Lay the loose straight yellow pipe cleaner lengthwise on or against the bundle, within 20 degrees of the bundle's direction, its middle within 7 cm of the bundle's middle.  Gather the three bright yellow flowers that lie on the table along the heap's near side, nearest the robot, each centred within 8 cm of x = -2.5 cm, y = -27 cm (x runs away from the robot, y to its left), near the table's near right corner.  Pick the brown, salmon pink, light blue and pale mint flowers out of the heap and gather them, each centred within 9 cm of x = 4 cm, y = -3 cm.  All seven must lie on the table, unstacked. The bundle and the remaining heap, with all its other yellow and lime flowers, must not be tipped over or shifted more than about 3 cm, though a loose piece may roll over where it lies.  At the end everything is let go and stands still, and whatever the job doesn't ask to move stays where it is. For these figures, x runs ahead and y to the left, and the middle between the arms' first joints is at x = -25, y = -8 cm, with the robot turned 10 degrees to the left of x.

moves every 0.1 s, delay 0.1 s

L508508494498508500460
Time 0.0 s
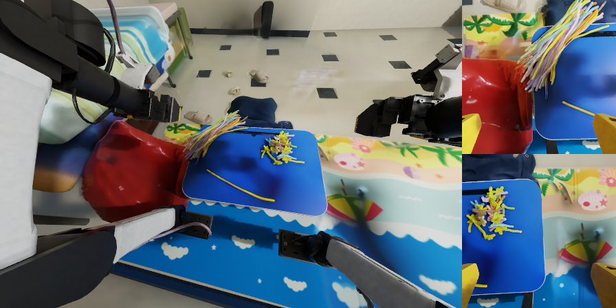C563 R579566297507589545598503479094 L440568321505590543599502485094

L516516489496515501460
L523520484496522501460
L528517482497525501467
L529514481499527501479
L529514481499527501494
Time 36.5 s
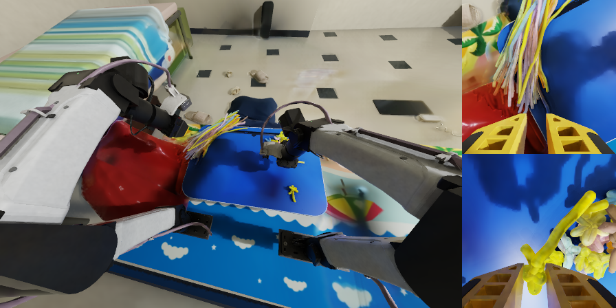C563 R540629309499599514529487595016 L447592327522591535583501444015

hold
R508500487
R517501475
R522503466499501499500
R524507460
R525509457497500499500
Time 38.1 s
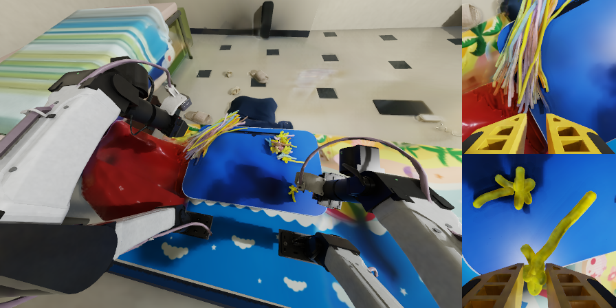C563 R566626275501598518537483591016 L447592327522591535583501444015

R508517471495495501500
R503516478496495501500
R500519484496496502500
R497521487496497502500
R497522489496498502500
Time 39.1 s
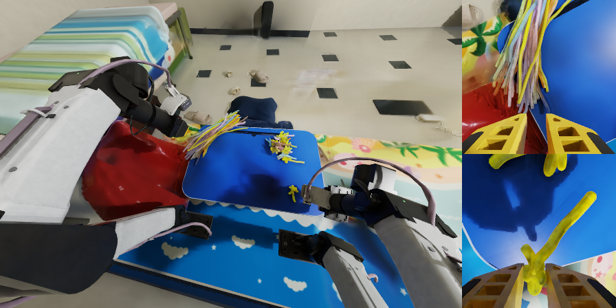C563 R570633269502598519533482593016 L447592327522591535583501444015

R496516489495500503500
R495514490496500502500
R496512490496500502500
R496512490496500502500
R496512490496500502500
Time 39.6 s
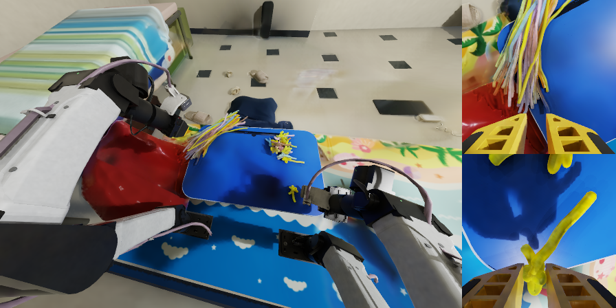C563 R570634269501598518533483593016 L447592327522591535583501444015

R496512490496500502500
R497509492497500502500
R498505496
R499503498
hold
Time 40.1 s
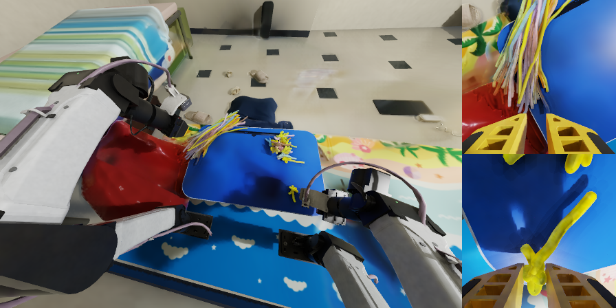C563 R569637267500599515533486593016 L447592327522591535583501444015

hold
hold
hold
R500500500500500500514
R500500500500500500514
R500500500500500500508
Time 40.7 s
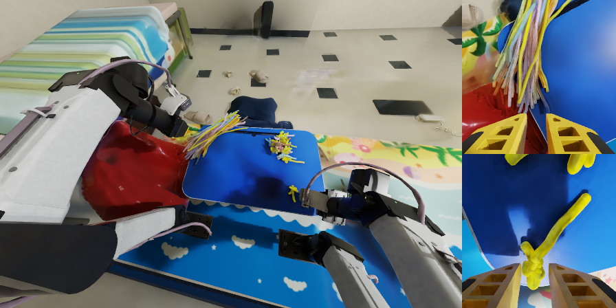C563 R569637266499599515533486593029 L447592327522591535583501444015

hold
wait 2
R500486504
R501472508500499499500
R503459515502499498500
R506452522505499496500
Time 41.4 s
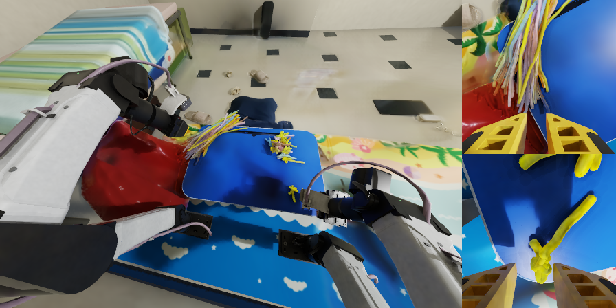C563 R568632266498599512532489594029 L447592327522591535583501444015

R502463531502501497500
R499474540498502498500
R497484540494503499500
R497488541494505498500
R497490544495505497500
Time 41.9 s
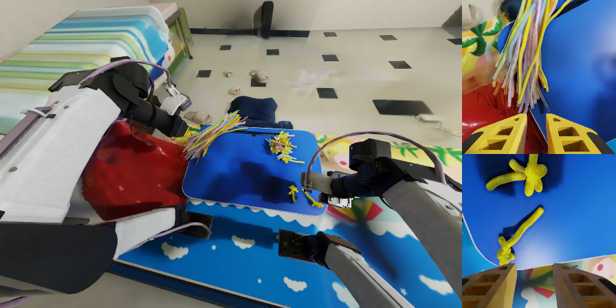C563 R566624279496600506530496595029 L447592327522591535583501444015

R497491544496505498500
R497491545497505497500
R497490546497504497500
R496489548497503497500
R498491534499502497500
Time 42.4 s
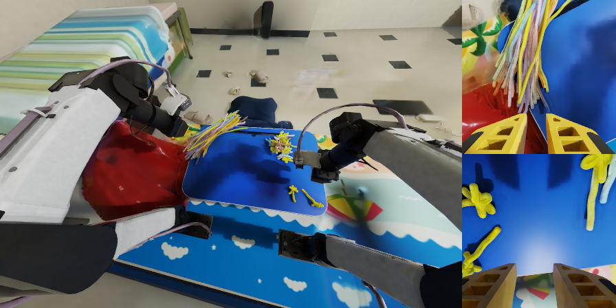C563 R564623296496600497533504594029 L447592327522591535583501444015

R497495534499502497500
R497498533498502497500
R496500537497501498500
R496500529498501498500
R498503520
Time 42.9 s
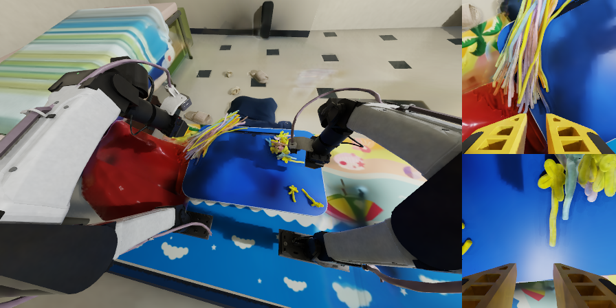C563 R563625308495600492534509594029 L447592327522591535583501444015

R498505512
R498507508
R498508506
R498509502
R497511499498500498500
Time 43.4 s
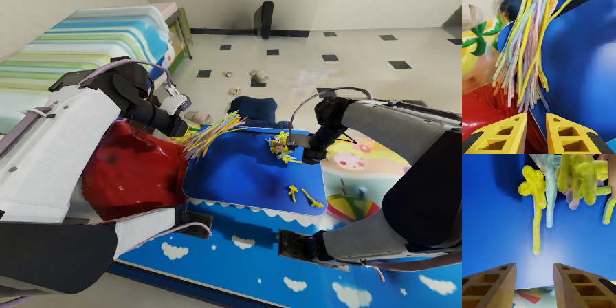C563 R564628311496600494535507594029 L447592327522591535583501444015

R497511498498500498500
R497511499498500498500
R497508499
R498505499
R498503499
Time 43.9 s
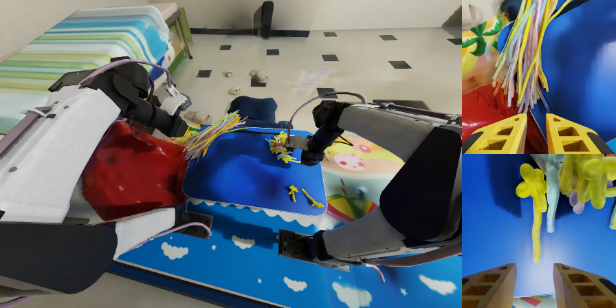C563 R563631311496600494535508593029 L447592327522591535583501444015

R498502500
R498502500
R498503500
R498502500
hold
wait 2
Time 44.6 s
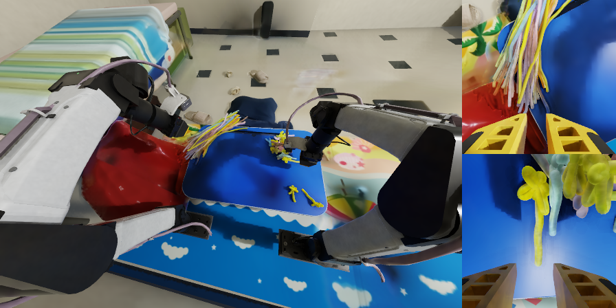C563 R563631310497600492535508593029 L447592327522591535583501444015

hold
hold
hold
R500507500500500500495
R501512500500500500495
R501515498499500500494
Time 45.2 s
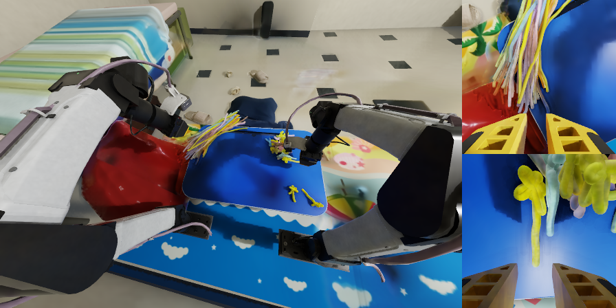C563 R563633311498600494535507593025 L447592327522591535583501444015

R501514496499500500495
R501511497
R501509497
R501509498
R501510498
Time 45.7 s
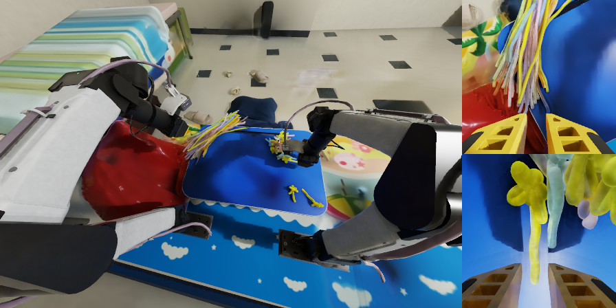C563 R563638311498600493535507593020 L447592327522591535583501444015

R501509498
R502506497
R501502498
R501501498
R502501498
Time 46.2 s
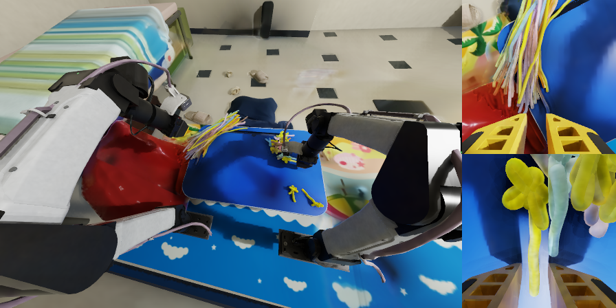C563 R563640311498600493535507593020 L447592327522591535583501444015

R502501498
R501500499
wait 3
R501500500500499500495
R501500500500499500495
R500500500500499500494
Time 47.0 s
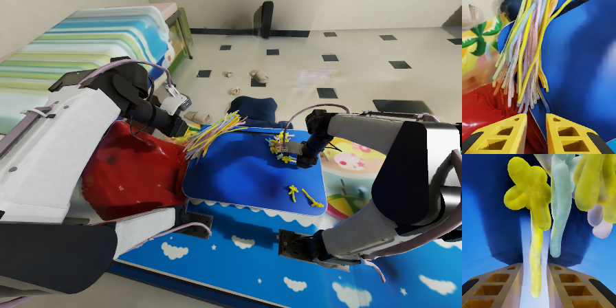C563 R563640310498600493535508593016 L447592327522591535583501444015

R500500500500499500494
R500500500500500500495
R500500500500500500495
R500500500500500500495
R500500500500500500495
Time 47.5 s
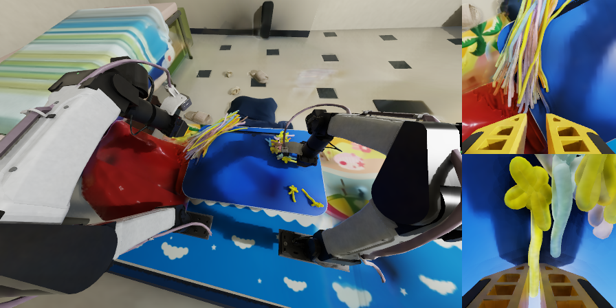C563 R563640310498600493534508594003 L447592327522591535583501444015

hold
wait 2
R498493498500500500507
R496486496
R496484497
R497482499
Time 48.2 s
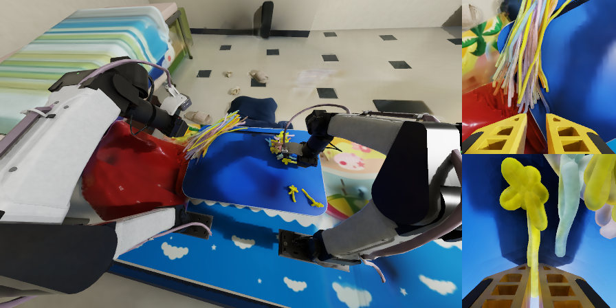C563 R563640308498599490534510594003 L447592327522591535583501444015

R498481501504500500500
R498481500504500500500
R498477497504501500500
R498473493
R498478495
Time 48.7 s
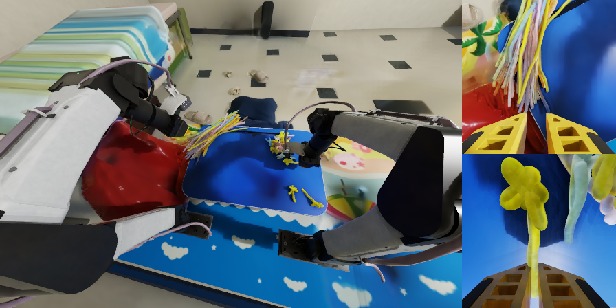C563 R562634307498600491534510594003 L447592327522591535583501444015

R498485499
R498491500
R498493500
R498493500
R498493500
R498493500
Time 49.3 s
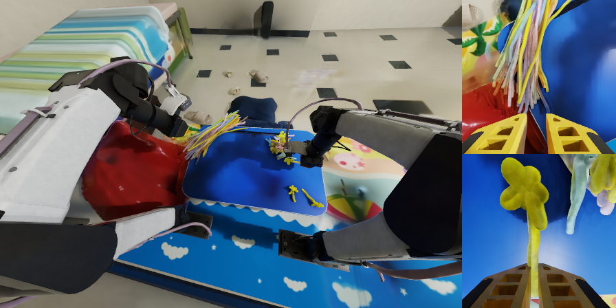C563 R562632306498600492534508594003 L447592327522591535583501444015

R499495501
R498497500
R498499500
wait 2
R504500486500503500500
R509500472500508500500
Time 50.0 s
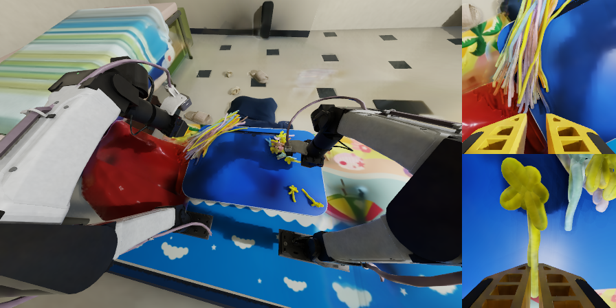C563 R562631305498600493535507593003 L447592327522591535583501444015

R510500473500508500500
R514501472500511500500
R516503468500512500500
R514504471500511500500
R512507477501510500500
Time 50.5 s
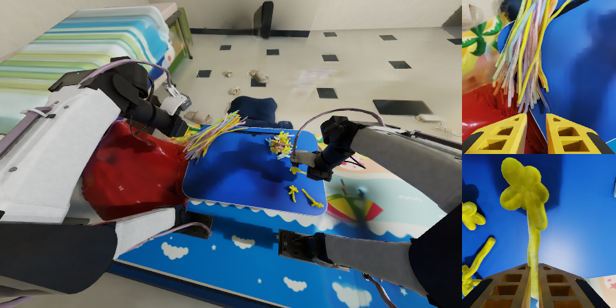C563 R566630291497600492546508588003 L447592327522591535583501444015

R511511481500509500500
R511513480499508501500
R509511483500507501500
R507508489500505500500
R504509495500503500500
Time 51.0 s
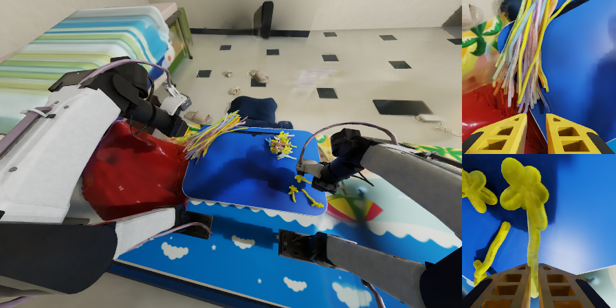C563 R569633283496600493554508584003 L447592327522591535583501444015

R504510499
R504512498
R503513497
R503514497
R503515496
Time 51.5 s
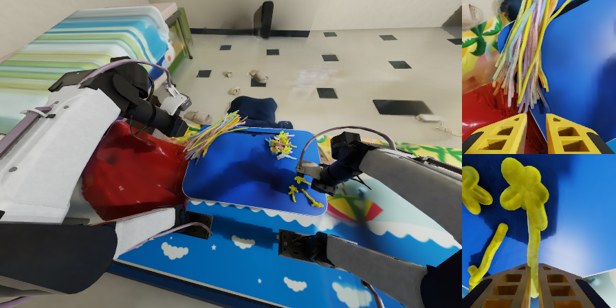C563 R569636284497600495554506584003 L447592327522591535583501444015

R503514496498502501500
R503511496498502501500
R503508496498502501500
R503507497497502501500
R502507497498501501500
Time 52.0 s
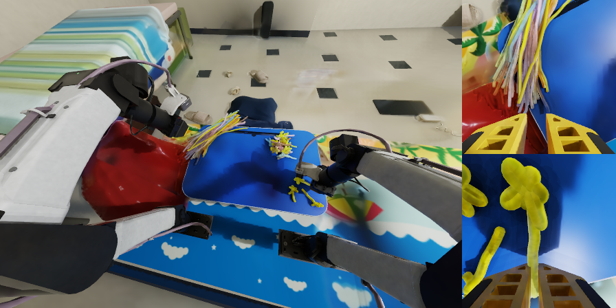C563 R569638283497600495555506584003 L447592327522591535583501444015

R503506498
R502505498
R501503498
hold
hold
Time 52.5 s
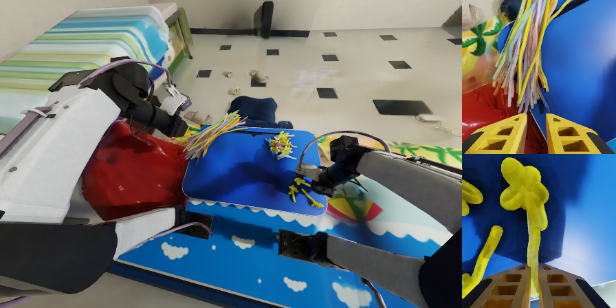C563 R570639283496600494556507582003 L447592327522591535583501444015

hold
hold
R500500500500500500516
R500500500500500500516
R500500500500500500509
hold
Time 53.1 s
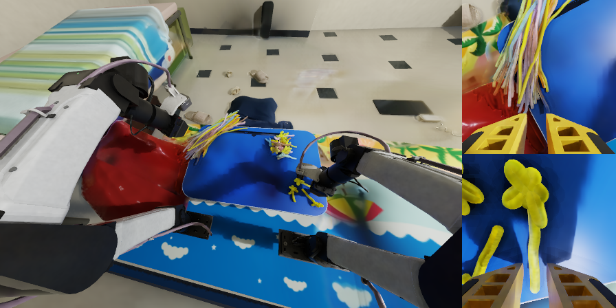C563 R570639282496600494556507583018 L447592327522591535583501444015

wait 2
R500488504501499500500
R500475506502499499500
R501463512504498499500
R504454522509497497500
R499457531508495497500
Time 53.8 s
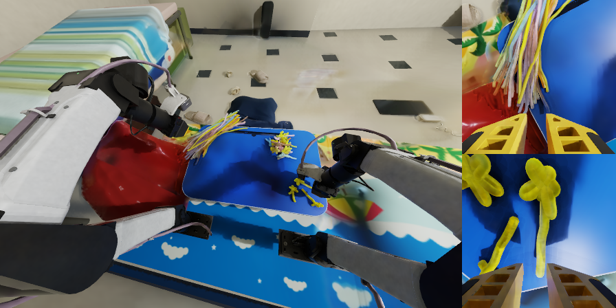C563 R570632282496600491555510583018 L447592327522591535583501444015

R492462535505493498500
R487474543504491499500
R485485546503492499500
R487491537502495499500
R487491537503496499500
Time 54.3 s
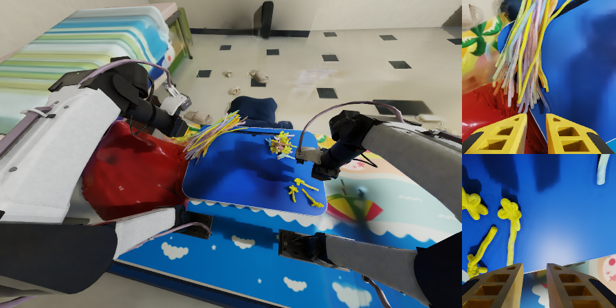C563 R566625296497600494546507589018 L447592327522591535583501444015

R486489541503495499500
R486489541503495499500
R486494539503495499500
R487498535503495499500
R488500532503495499500
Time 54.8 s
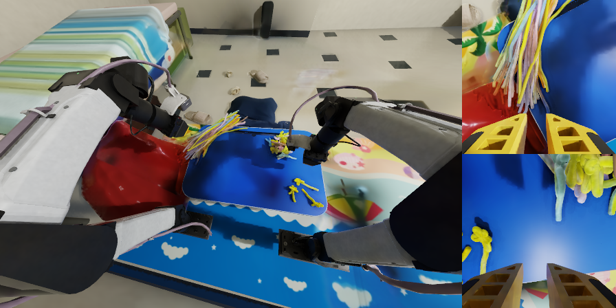C563 R562625310498600495539506592018 L447592327522591535583501444015

R490498525503496499500
R493500518504498499500
R495503514504499499500
R496506509503499499500
R496508505
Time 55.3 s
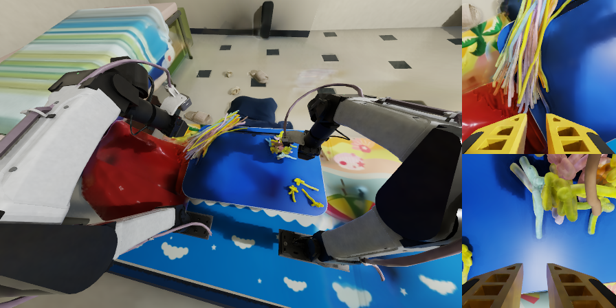C563 R560627316498600498537503593018 L447592327522591535583501444015

R495509501
R495510499
R495510499
R495509499
R495507499
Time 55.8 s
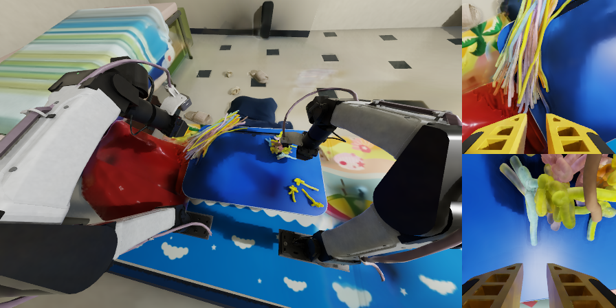C563 R560631316498600498537503593018 L447592327522591535583501444015

R495504499
R495502500
R496501500
R496501500
R497501500
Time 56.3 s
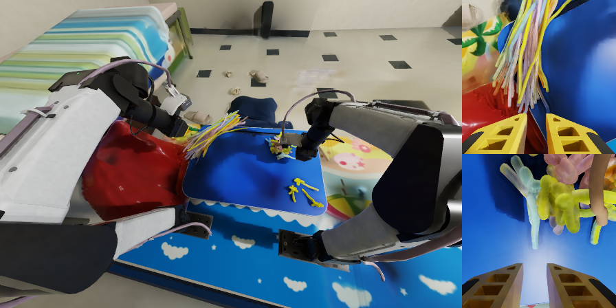C563 R560631316498600498536503593018 L447592327522591535583501444015

hold
hold
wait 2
R501507500
R500513500
R500516499
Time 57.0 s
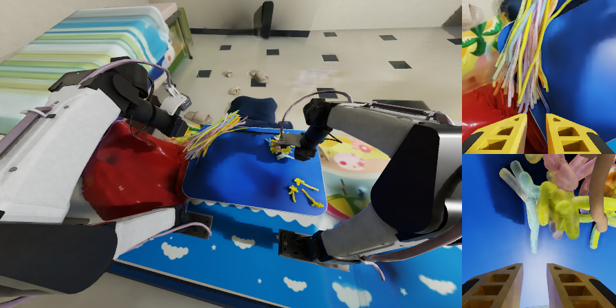C563 R559633316498600498536502593018 L447592327522591535583501444015

R500514498
R500510499
R500509499
R500509499
R500509498
